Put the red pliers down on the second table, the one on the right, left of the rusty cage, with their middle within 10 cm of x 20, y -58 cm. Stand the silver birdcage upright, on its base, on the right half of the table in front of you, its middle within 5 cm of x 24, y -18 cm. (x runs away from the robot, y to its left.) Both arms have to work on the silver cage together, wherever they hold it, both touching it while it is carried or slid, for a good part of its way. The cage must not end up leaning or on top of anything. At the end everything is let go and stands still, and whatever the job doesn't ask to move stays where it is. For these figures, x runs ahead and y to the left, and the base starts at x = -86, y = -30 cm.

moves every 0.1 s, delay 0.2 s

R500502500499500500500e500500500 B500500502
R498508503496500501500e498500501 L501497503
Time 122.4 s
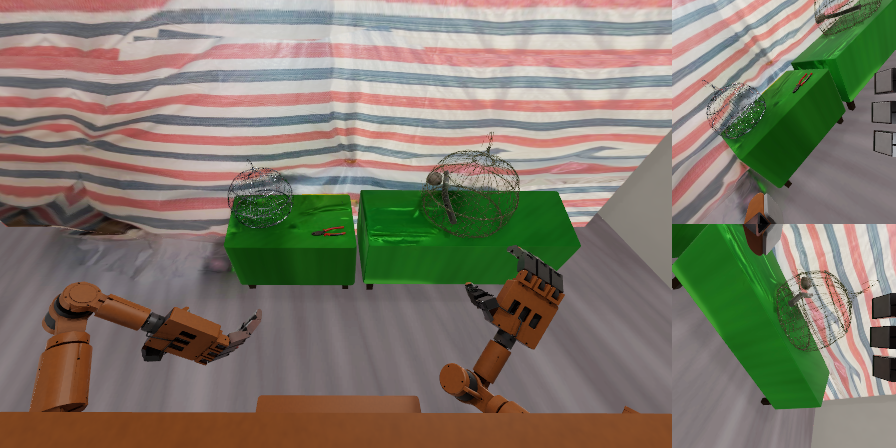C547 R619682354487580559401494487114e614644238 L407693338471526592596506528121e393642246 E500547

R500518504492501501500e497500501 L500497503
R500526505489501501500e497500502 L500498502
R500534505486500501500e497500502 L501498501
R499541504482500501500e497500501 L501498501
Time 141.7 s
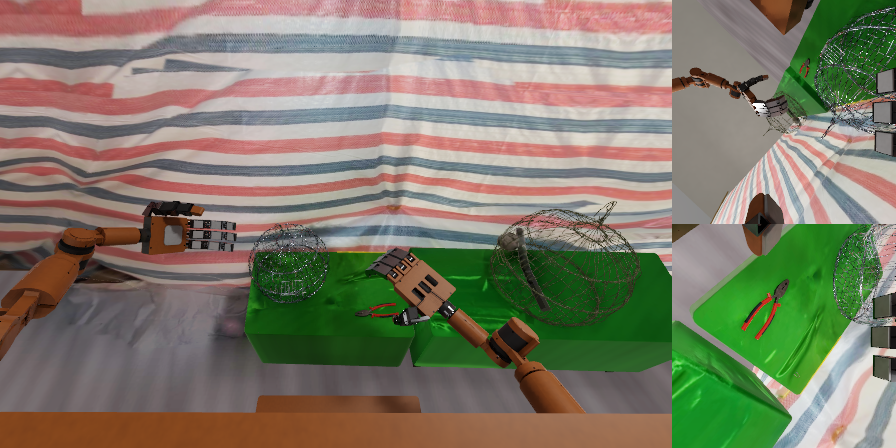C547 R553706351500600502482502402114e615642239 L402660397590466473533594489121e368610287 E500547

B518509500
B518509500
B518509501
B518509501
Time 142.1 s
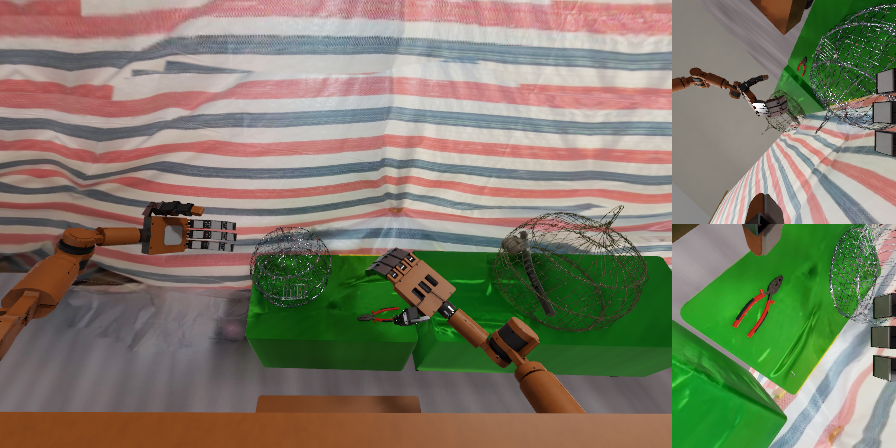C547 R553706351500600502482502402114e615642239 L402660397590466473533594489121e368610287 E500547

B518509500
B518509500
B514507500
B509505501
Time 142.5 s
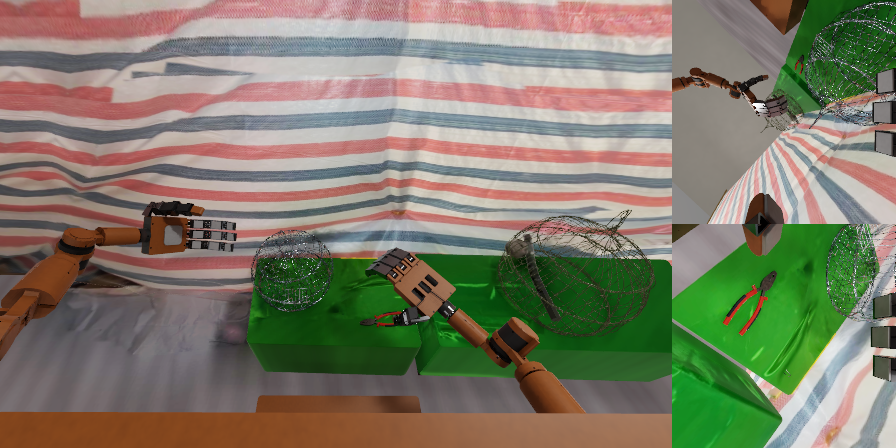C547 R553706351500600502482502402114e615642239 L402660397590466473533594489121e368610287 E500547

B505503500
hold
hold
hold
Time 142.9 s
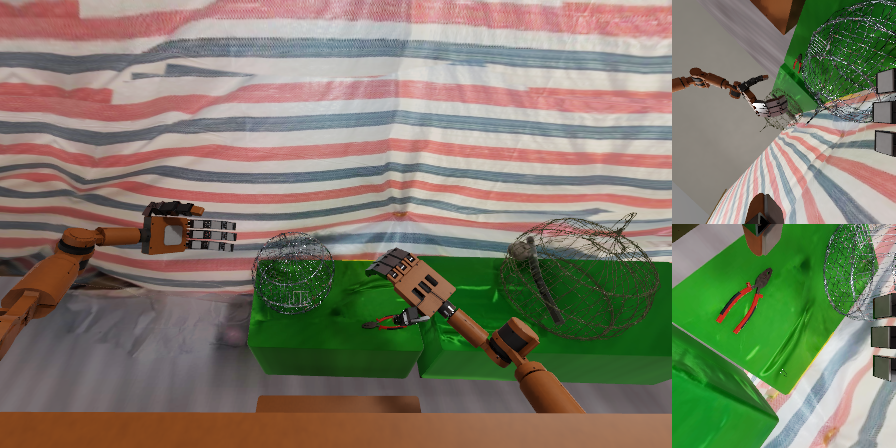C547 R553706351500600502482502402114e614642239 L402660397590466473533594489121e368609287 E500547

hold
R500505500500500499460 L500506500500500500493
R501510501500500499460 L501512500499500500493
R501513500 L501513501
R500508500500500501493 L501509501
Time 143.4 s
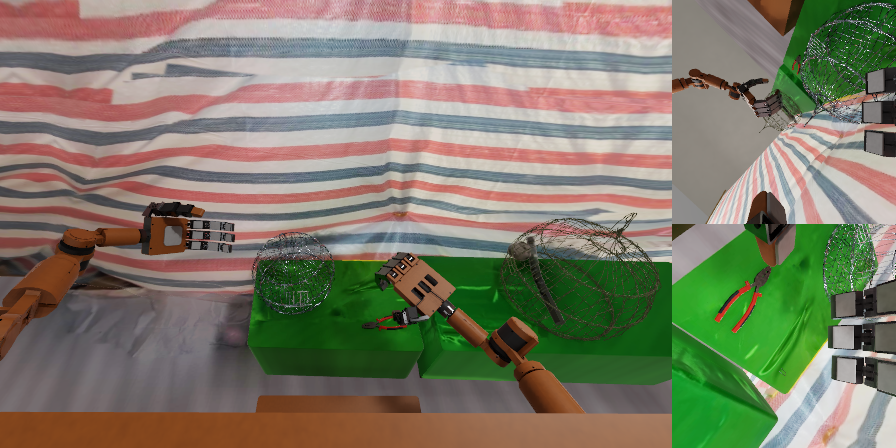C547 R553707351501600502482502402071e614642240 L401662397590466473532594488114e369609288 E500547

R500508500500500501494 L501508501
R500510500 L501512501
R500511501 L501513501
R500511501 L502513501
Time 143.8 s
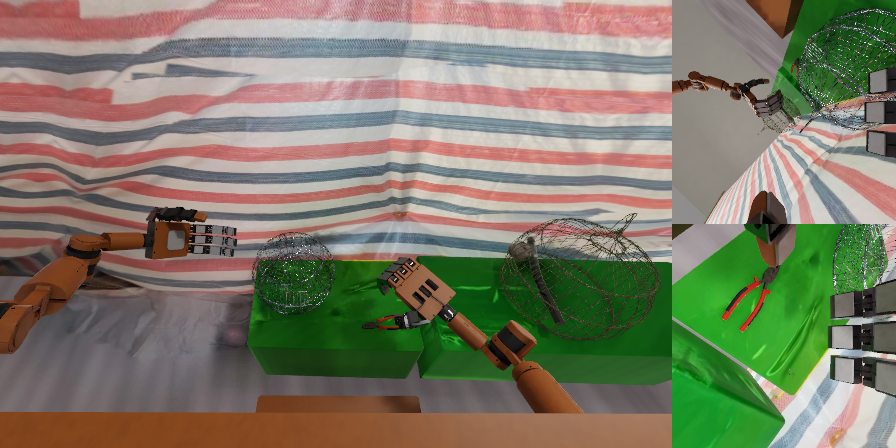C547 R555712351502600502482502402068e613643242 L402667397590466473532594488115e372609291 E500547

R501513501 L501515501
R501513501 L501515501
R501512500 L501513501
R501512500 L501513501
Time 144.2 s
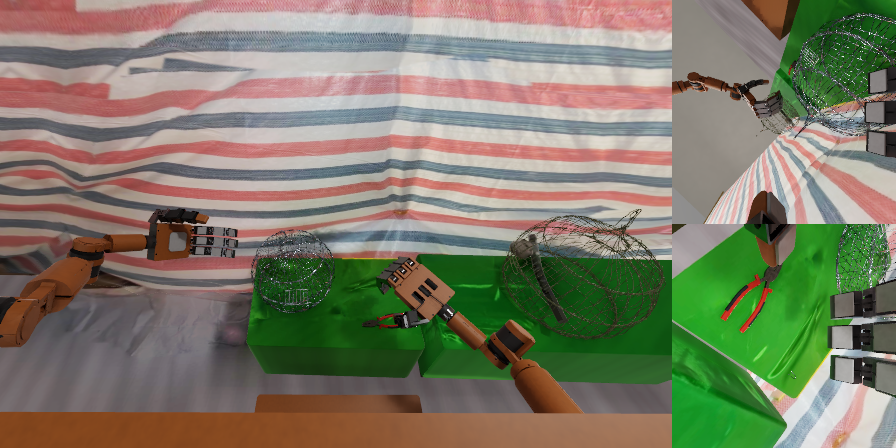C547 R554712352501600502482502402068e613642243 L402668397590466473532594488114e374607293 E500547

R500512500 L500514501
R501514500 L500516501
R501514501 L501516500
R501514501 L501515500
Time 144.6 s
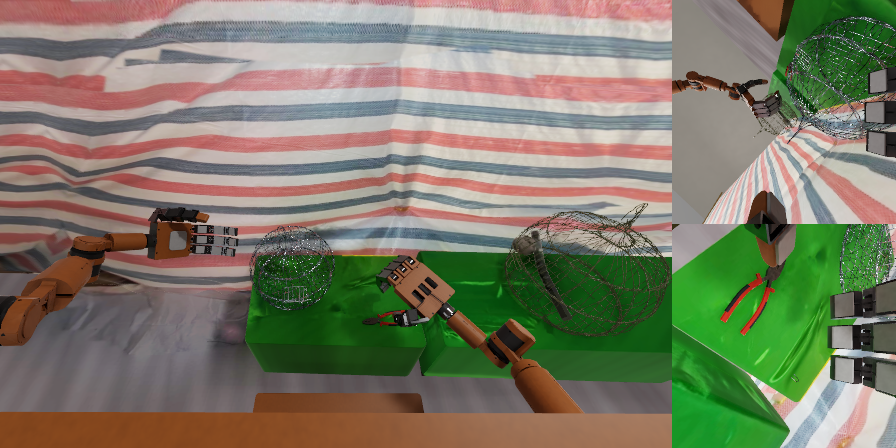C547 R554710352500600502481502402068e613642243 L402668398590466473532594488114e374607294 E500547

R501513501 L501515501
R501511500 L501513501
R501512500 L501513500
R500511501 L501514500
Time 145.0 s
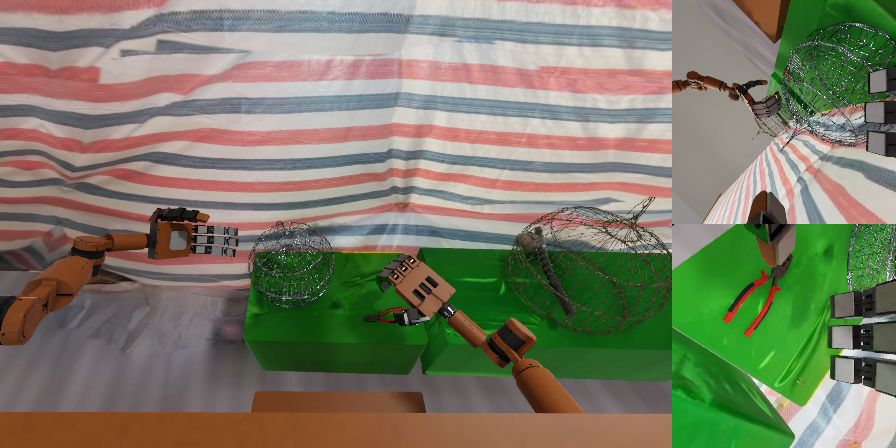C547 R554710352500600502481502402068e613642243 L403668398590466473532594488114e374607294 E500547

R500513501 L500516501e503521500
R501514500 L500516501e503520500
R501514500 L501517500
R501514500500501499500 L501516500
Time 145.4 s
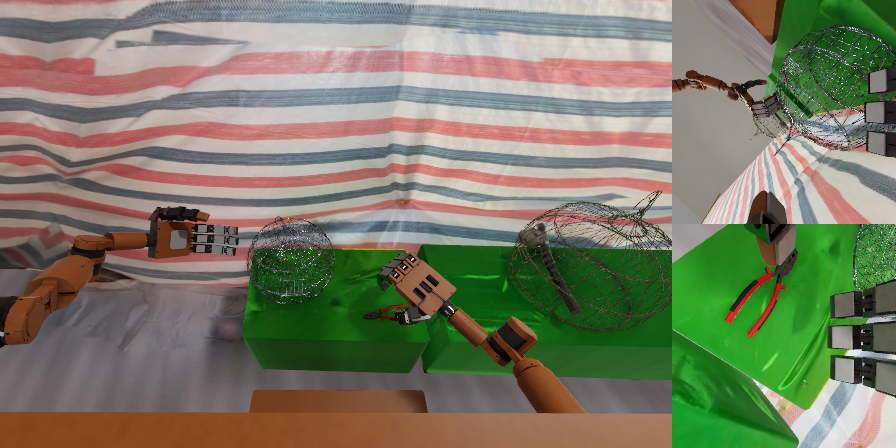C547 R555708353500600502481502402068e614642242 L402667399590466474532594488114e375607294 E500547

R501511501 L501513500
R501512500 L501512501
R500512500 L501513501
R501513500 L501514500
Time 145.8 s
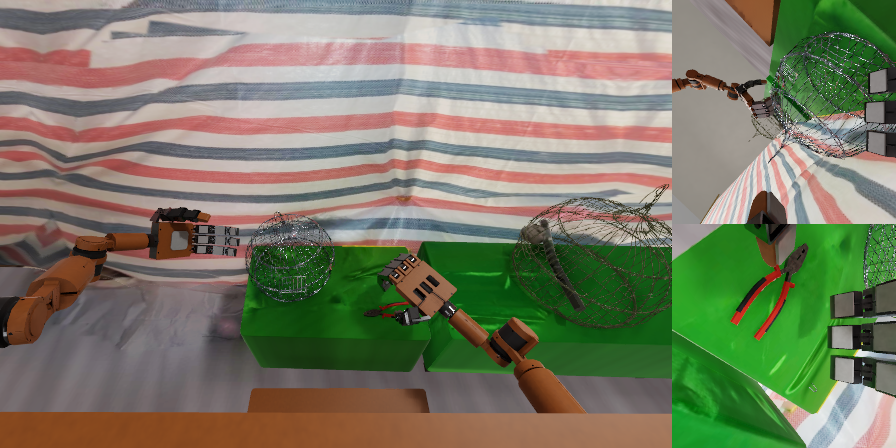C547 R555708353502600502481502402068e614642241 L403668399590465474532594488114e376608294 E500547

R501511501 L500513500
R500509501e502514498 L500511501
R500509500e500509500 L501511501
R500507500 L501509500
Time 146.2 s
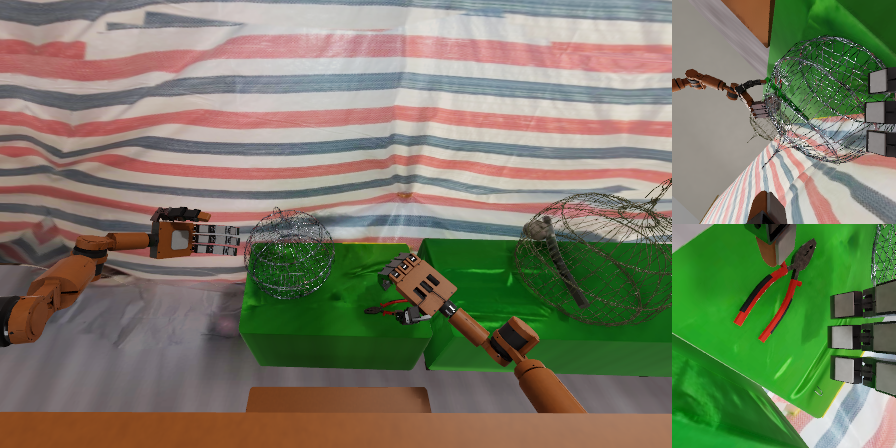C547 R555708353501600502481502402068e614642241 L403668399590465474532594488114e376608294 E500547

R501508500e500507500 L500508500
R501506500 L500507500
R500506500 L500507501
R500504500 L500504501
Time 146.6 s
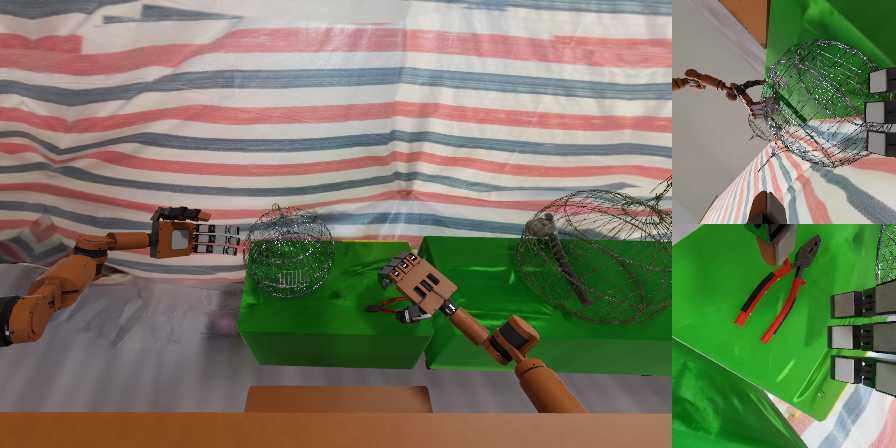C547 R555707353501600502481502402068e615642241 L403668399590465474532594488114e376608294 E500547

R501505500 L501505500
R500504500 L500505500
R500504500 L500505501
R500505500 L500505500
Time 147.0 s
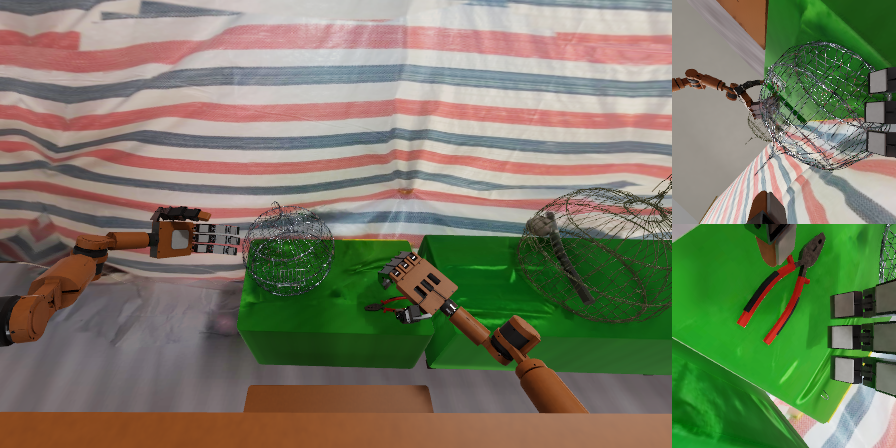C547 R555706353501600502481502402068e615642241 L404667399590465474533594488114e376608294 E500547

R500503501 L500503500
R500502501 L500503501
R500502500 L500504500
R499503500 L500504500
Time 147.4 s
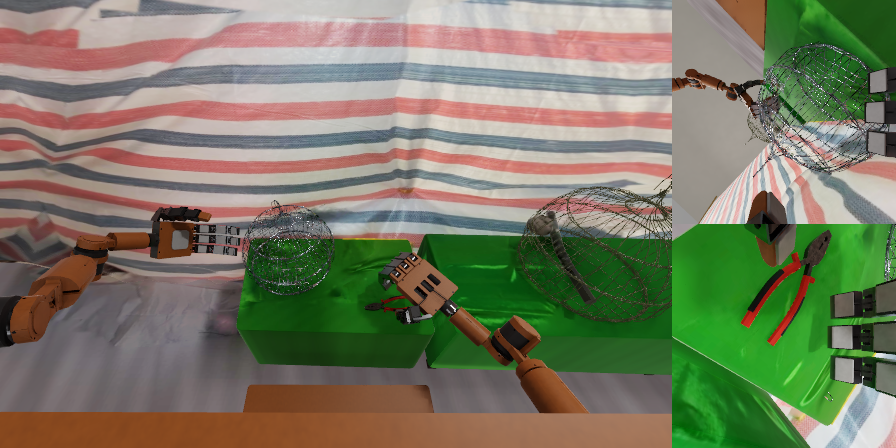C547 R556707353502600502481502402068e615642241 L404668399590465474533594488114e376608294 E500547

R500503500 L501503500
R500503500 L500503500
R500503500 L500503500
R500503500 L500503501
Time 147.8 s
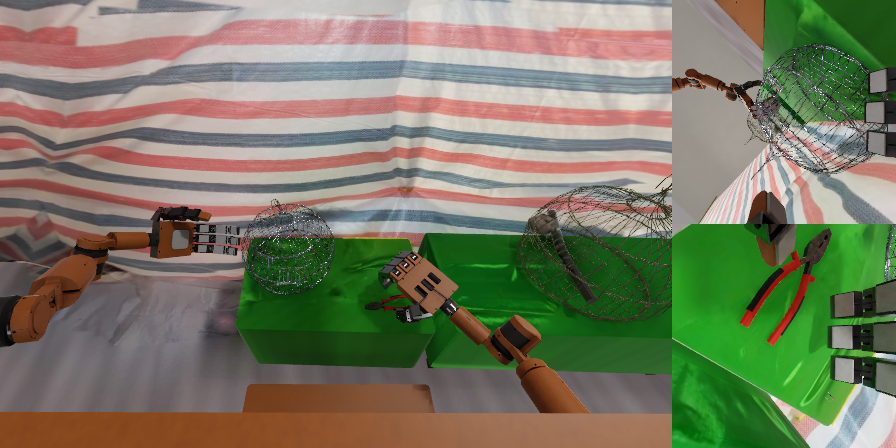C547 R556706353501600502481502402068e615642241 L404668399590465474533594488114e376608294 E500547

R500502500 L500503501
R501504499 L500504500
R501503500 L500503500
R500503500 L500503500
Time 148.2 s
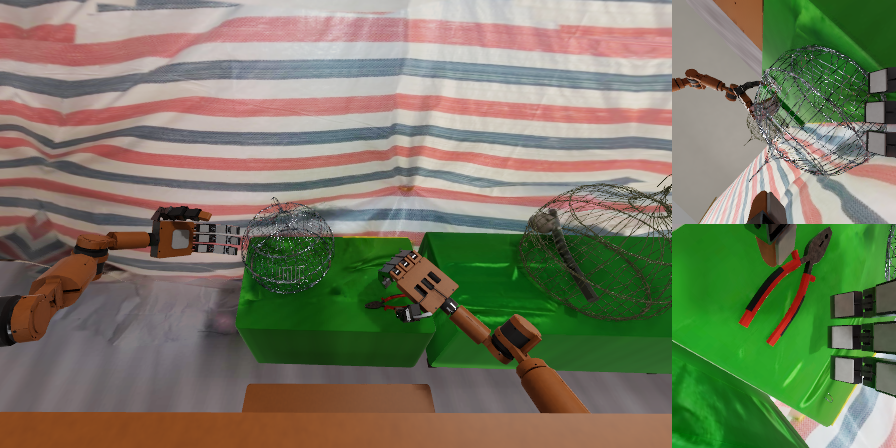C547 R555705354501600502481502402068e615642241 L404667399590465474532594488114e377608295 E500547

R500502500 L500502500
hold
hold
hold
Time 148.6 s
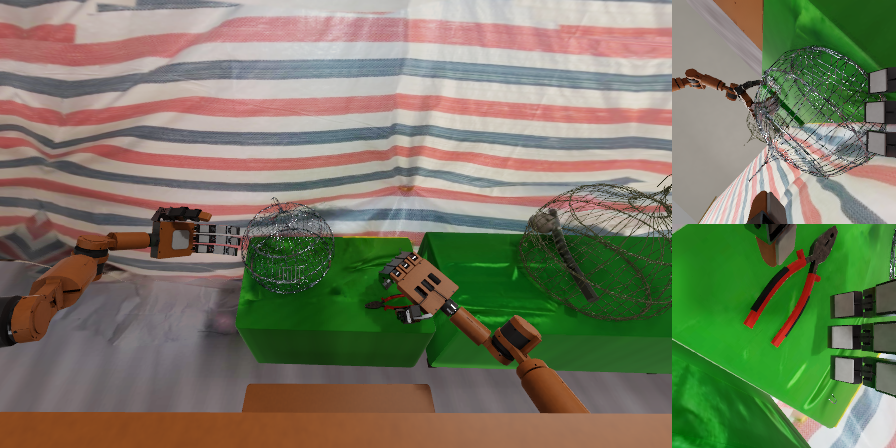C547 R556707353502600502481502402068e615642241 L404668399590465474533594488114e377608294 E500547

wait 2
R500502500
R499503500
R499503500
R499503500
R499503500
R500502501
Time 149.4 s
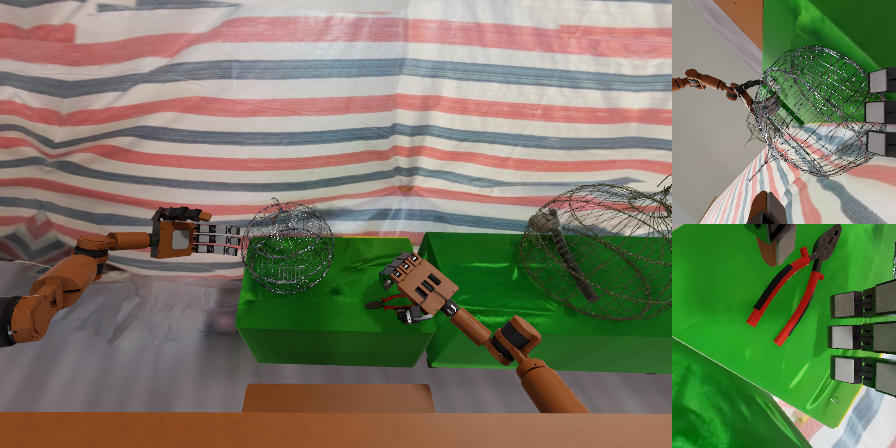C547 R557708353502600502481502402068e615642241 L404668399590465474533594488114e377608294 E500547

R500502501
R500503500
R499503500500501501500
R499503500
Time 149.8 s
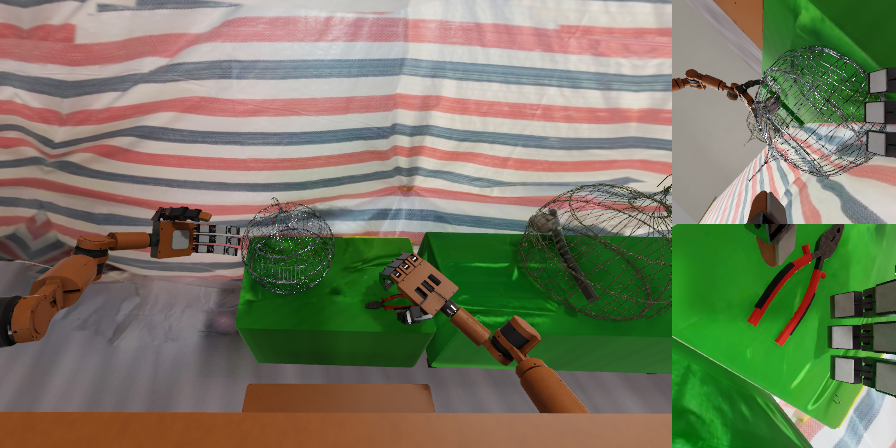C547 R557709353502600502481502402068e615642242 L404668399590465474533594488114e377608294 E500547

R499503500
R499504500
R500504500
R500503500
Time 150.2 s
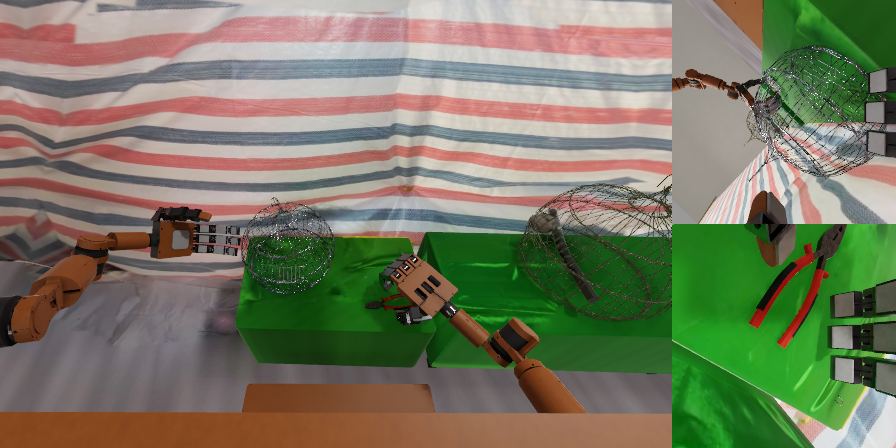C547 R556710353502600502480502402068e614642242 L404668399590465474533594488114e377608294 E500547

R500503500
R500503500
R500503500
R499503500
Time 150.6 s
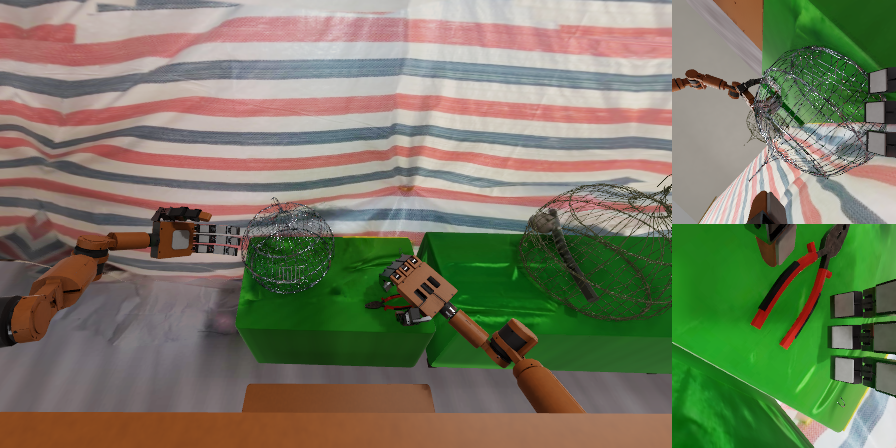C547 R557711353501600502480502402068e613642243 L404668399590465474533594488114e377608294 E500547

R500503500
R500502500
R500502501
R500503501
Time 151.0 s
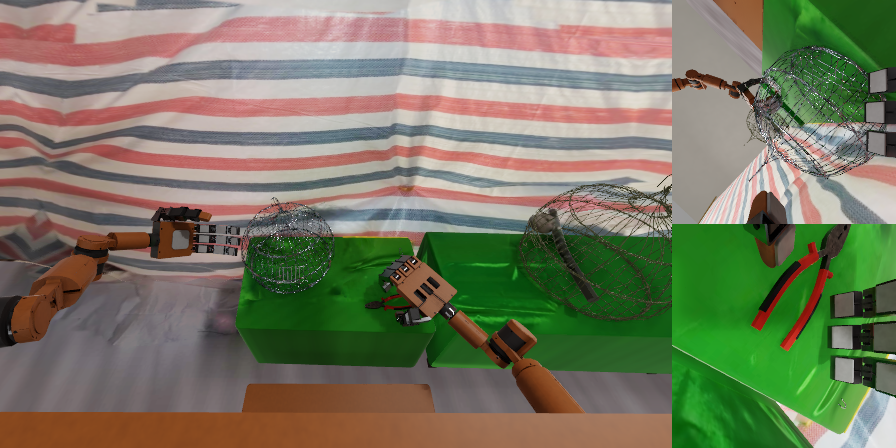C547 R556711353501600502480502402068e613642244 L404668399590465474533594488114e377608294 E500547

R500500500
R500500500
hold
hold
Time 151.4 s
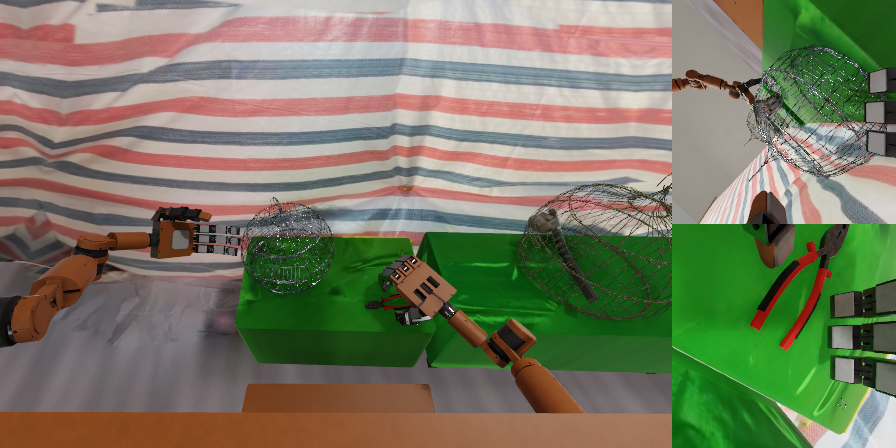C547 R556711354501600502480502402068e613642244 L404668399590465474533594488114e377608294 E500547

hold
R500503500500500501491
R500505500500500501491
R500504500500500500481
R500502500500500500481
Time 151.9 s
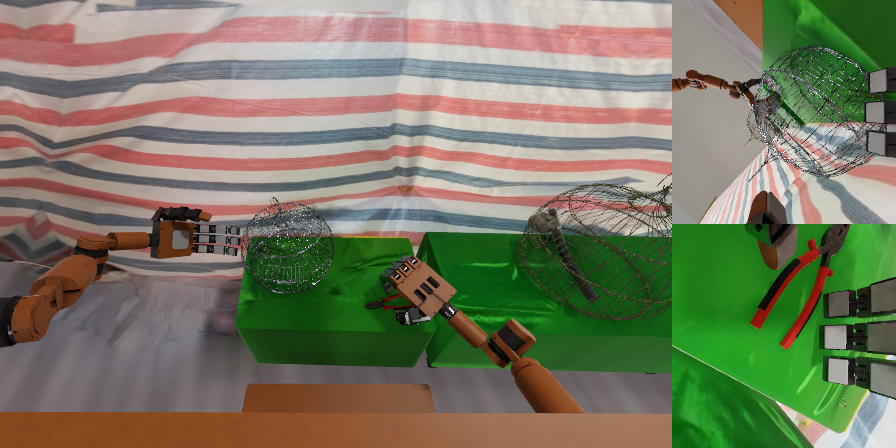C547 R556712354500600502480502402058e613642245 L404668399590465474533594488114e377608294 E500547

R500501500500500500493
R500501500500500500487
hold
hold
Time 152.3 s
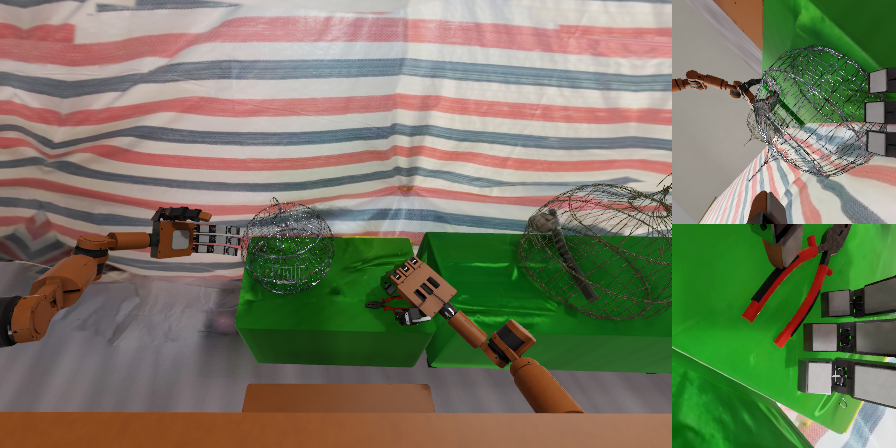C547 R556712354500600502480502402029e612642245 L404668399590465474533594488114e377608294 E500547

hold
hold
R500495500
R500490500
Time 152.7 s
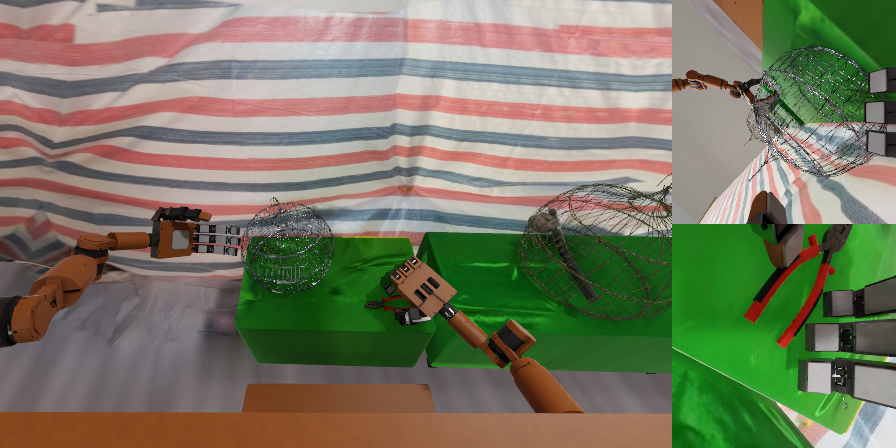C547 R556712354500600502480502402029e612642245 L404668399590465474533594488114e377608294 E500547

R504482501
R507475502
R513474503
R516474503
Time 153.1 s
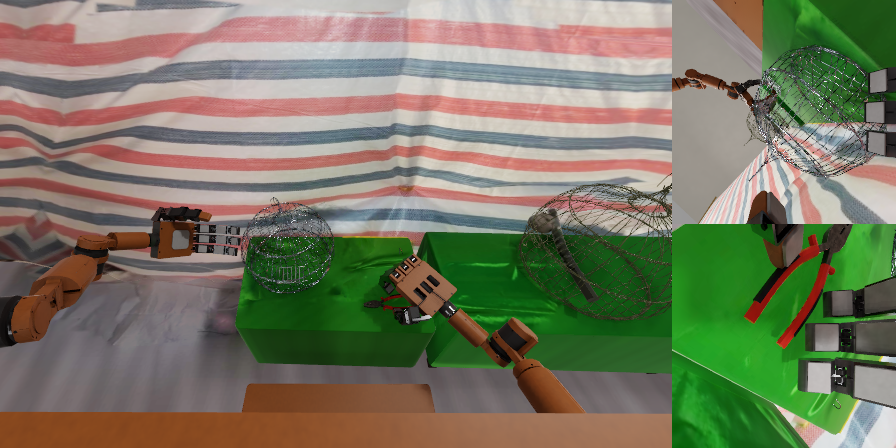C547 R556707353499600501480501402029e615642242 L404668399590465474533594488114e377608294 E500547

R517479503
R517483504
R510491502
R502499500
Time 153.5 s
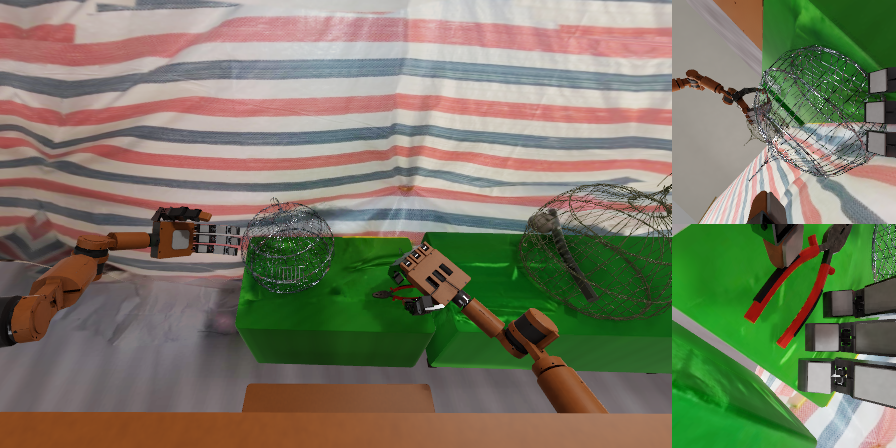C547 R562697355500600502480502402029e621641238 L404668399590465474533594488114e377608294 E500547

hold
hold
hold
hold
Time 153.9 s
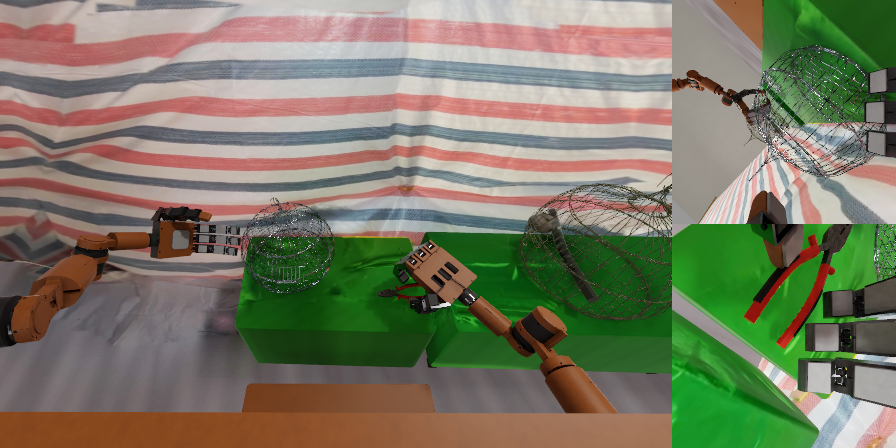C547 R565696355501600502479502402029e624641238 L404668399590465474533594488114e377608294 E500547

hold
R515502505500503500500e503500500
R554508516499512500500e508498497
R599513523499521500500e512497495
R632515522500528499500e516495493
R637513511500529499500e518495492
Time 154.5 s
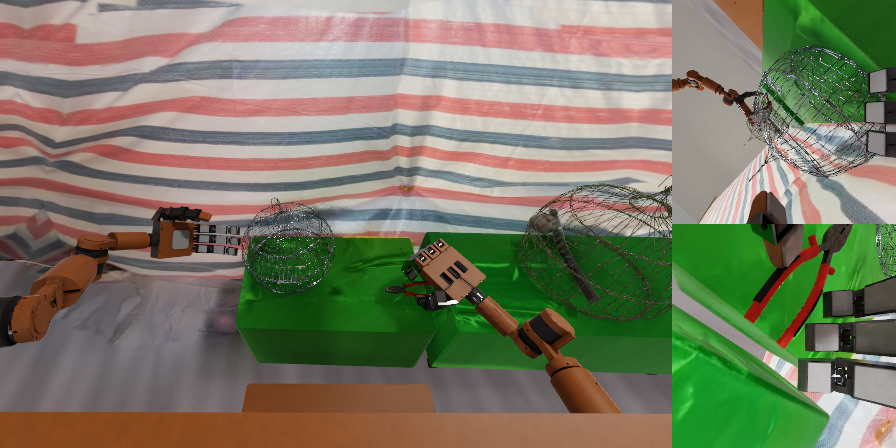C547 R578697359500600501469501405029e626640237 L404668399590465474533594488114e377608295 E500547

R619509501500525500500e516495493
R578506497500516500500e510497496
R530503497500507500500e504499498
R504500499
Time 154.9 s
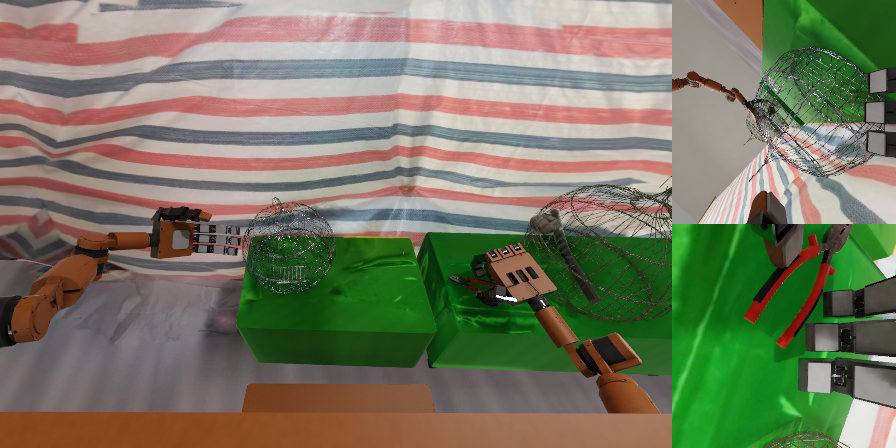C547 R631703363503600501436502423029e632638234 L404668399590465474533594488114e377608294 E500547

hold
hold
hold
hold
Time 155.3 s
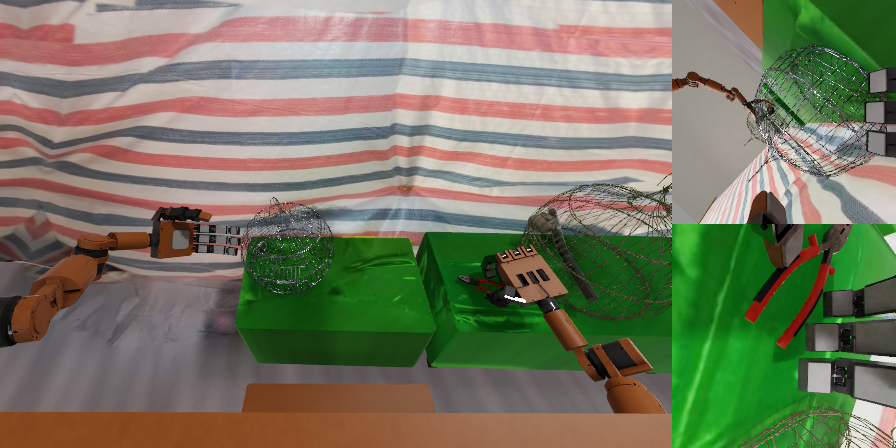C547 R635703362503600501433503426029e633638234 L404668399590465474533594488114e377608294 E500547

R500501501
R500502501
R500503501
R499503501
R499503501
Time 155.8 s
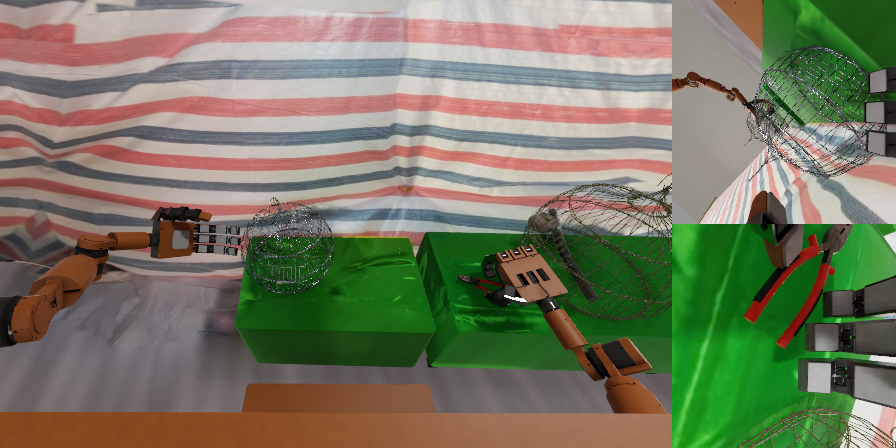C547 R635703362503600501433503426029e633638234 L404668399590465474533594488114e377608294 E500547

R500503501
R500502501
R500502500500499500500
R499503500
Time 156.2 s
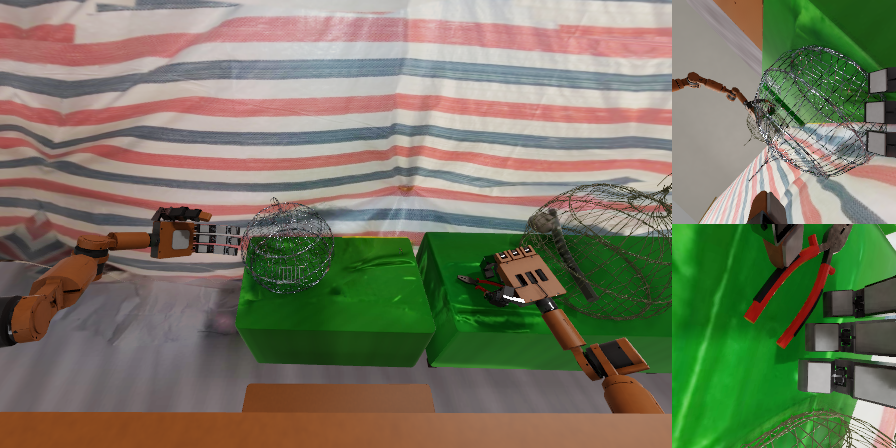C547 R635704363503600501433503426029e633638235 L404668399590465474533594488114e377608294 E500547

R500503501
R500503500
R500503500
R499504500
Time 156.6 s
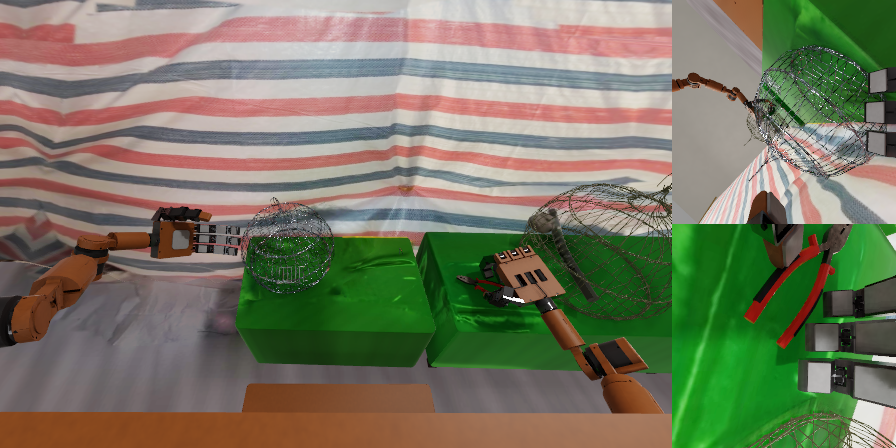C547 R635705363503600501434503425029e632638236 L404668399590465474533594488114e377608294 E500547

R500503500
R500502500
R500502500
R500503500
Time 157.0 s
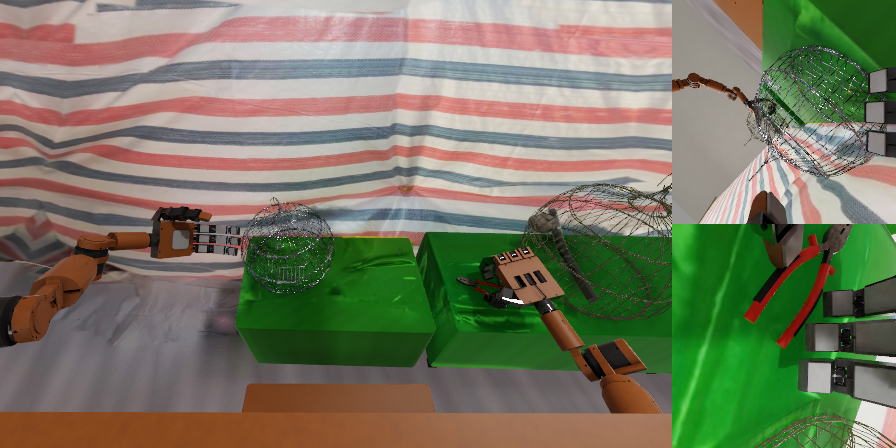C547 R635706363503600501434503425029e632638237 L404668399590465474533594488114e377608294 E500547

R500503500
R499502501
R500502501
R500503500
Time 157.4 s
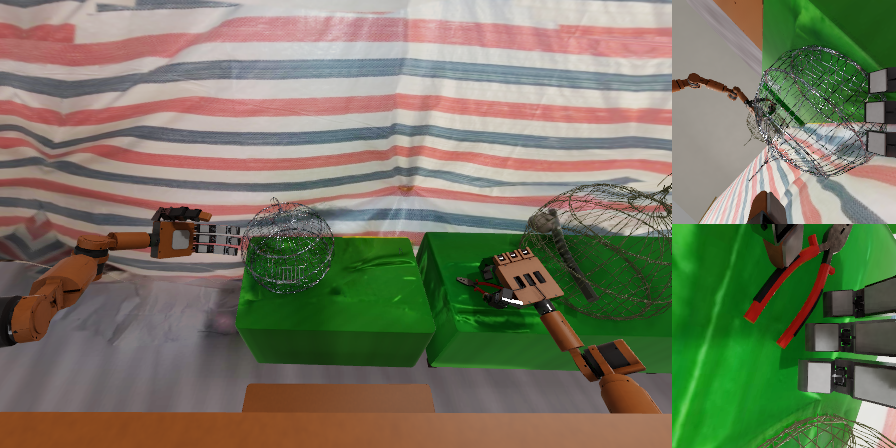C547 R635707363503600501434503425029e632638238 L404668399590465474533594488114e377608294 E500547

R500504500
R500502500
hold
R500500500
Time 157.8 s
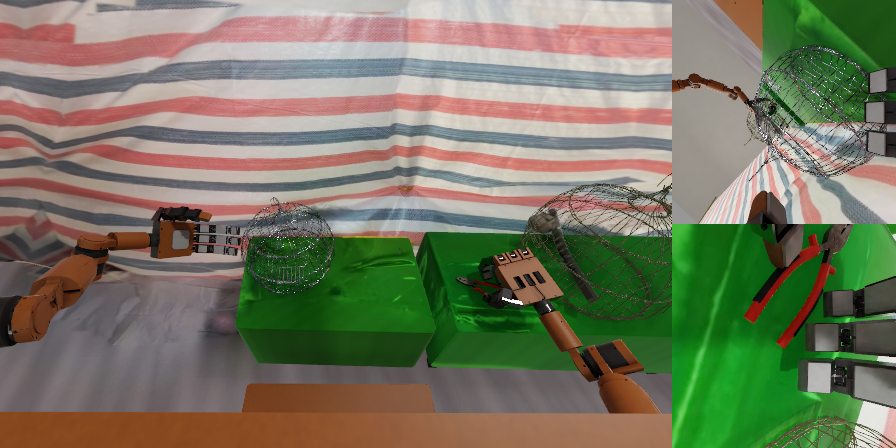C547 R635707363502600501434502425029e632638239 L404668399590465474533594488114e377608294 E500547

hold
hold
hold
R500500500500500500540
R500499500500500500540
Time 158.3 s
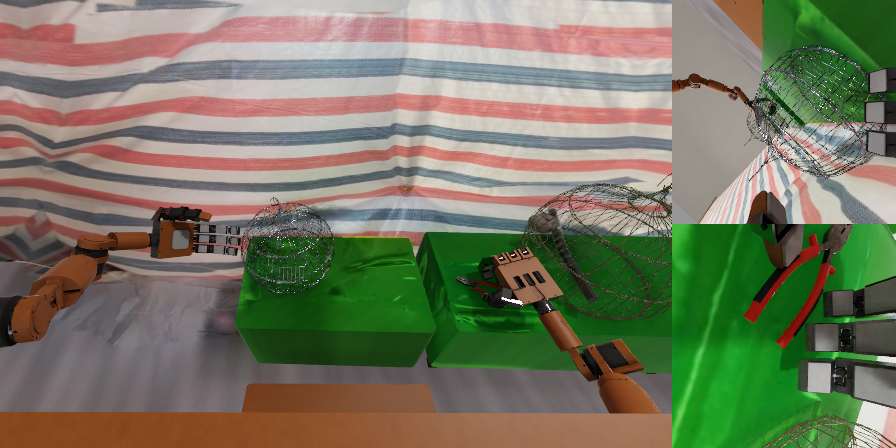C547 R635707363503600501434503425029e632638239 L404668399590465474533594488114e377608294 E500547

R500498500500500500540
R500498500500500500540
R500494500500500500528
R500490500500500500510
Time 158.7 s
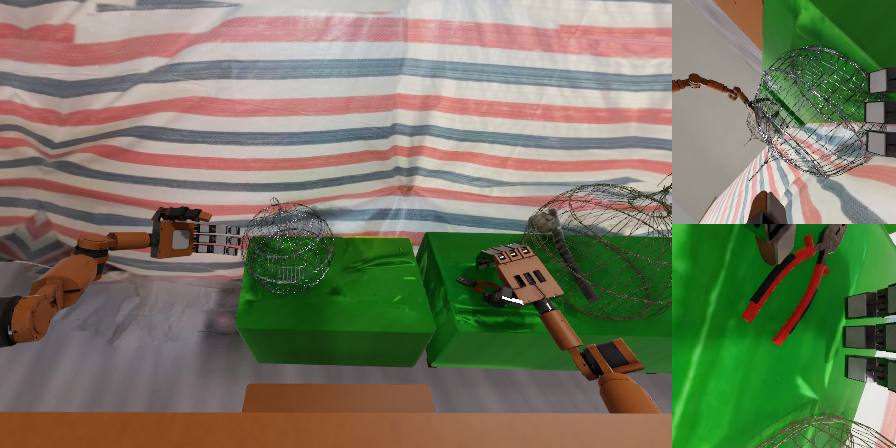C547 R635706364503600502434503425095e632638238 L404668399590465474533594488114e377608294 E500547

R500481499
R501471499
R501470498
R501469499
